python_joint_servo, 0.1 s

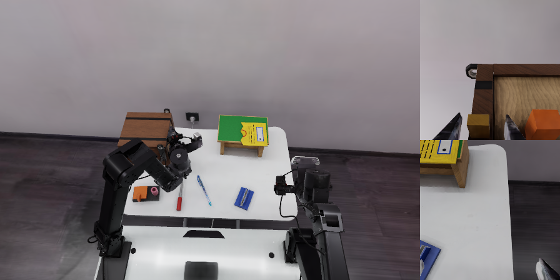R joints 0 25 32 -49 0 0, 200 -306 230, 74 -1 -67, 0 -100 1, 88. L joints -42 119 43 80 -62 93, 411 138 197, 94 33 -1, -1 0 -100, 35. Camera -185 -49 1007, 57 4 -82, 3 -100 -2
right.servo_j([-0.004, 0.438, 0.567, -0.854, -0.004, -0.008])
right.gripper.move(0.088)
left.servo_j([-0.732, 2.074, 0.744, 1.402, -1.079, 1.625])
left.gripper.move(0.035)

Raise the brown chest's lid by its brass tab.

left.servo_j([-0.732, 2.074, 0.744, 1.404, -1.079, 1.626])
left.gripper.move(0.011)
